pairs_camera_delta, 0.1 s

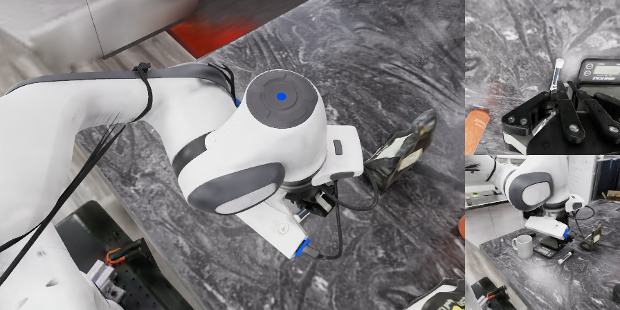R 111 74 757, 18 38 91, -73 -56 38, 10. Camera 779, 0 -57 -82

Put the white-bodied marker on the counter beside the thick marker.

position x=+30 y=+19 z=+13 rotation rx=+2.7 ry=+0.2 rz=-5.0 grip=-10
